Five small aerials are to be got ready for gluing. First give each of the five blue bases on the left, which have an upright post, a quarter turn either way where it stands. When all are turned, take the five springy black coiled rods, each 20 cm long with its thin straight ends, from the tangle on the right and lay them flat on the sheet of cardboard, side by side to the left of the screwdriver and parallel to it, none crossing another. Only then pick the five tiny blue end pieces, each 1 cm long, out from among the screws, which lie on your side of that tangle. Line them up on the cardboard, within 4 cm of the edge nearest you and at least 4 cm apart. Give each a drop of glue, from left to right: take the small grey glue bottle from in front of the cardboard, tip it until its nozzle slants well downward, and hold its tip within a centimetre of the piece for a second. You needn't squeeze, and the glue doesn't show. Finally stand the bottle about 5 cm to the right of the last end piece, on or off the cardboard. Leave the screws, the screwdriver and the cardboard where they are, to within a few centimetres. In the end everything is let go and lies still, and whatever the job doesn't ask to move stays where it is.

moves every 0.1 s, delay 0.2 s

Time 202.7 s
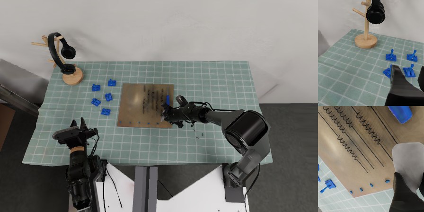C568 R503712320447583519556551435023 L414677303471531590595501530026

R499498486477504516490
R498497486477505517490
R498496487477506517490
R499495487477506518490
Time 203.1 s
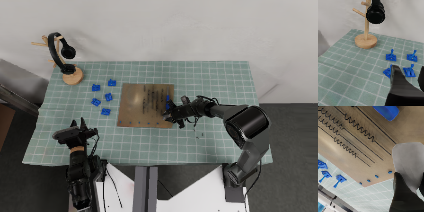C568 R505712319434575506541542419023 L414677303471531590595501530026

R499495487478506518490
R498494487478506518490
R498493488478506519490
R498492489478507519490
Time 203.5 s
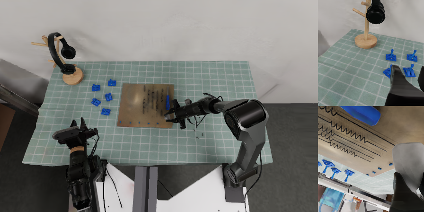C568 R506713318425566499528530409022 L414677303471531590595501530026

R498492489478507519490
R498492490478507519490
R499496491480507517490
R500500492482506514490
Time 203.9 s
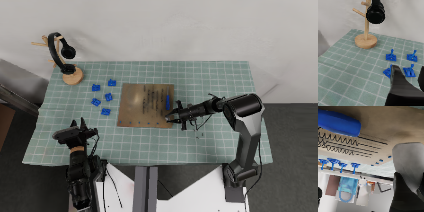C568 R507714316415552494516514402022 L414677303471531590595501530026

R499500493487504510490
R497498494492502508490
R496496495496501507490
R495498495497500505490
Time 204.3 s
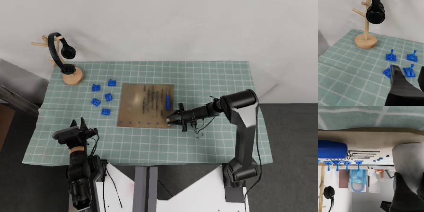C568 R508717315410544493509501400022 L414677303471531590595501530026

R496499495498500504490
R496499495499499504490
R497499494499499504490
R497499495499499503490
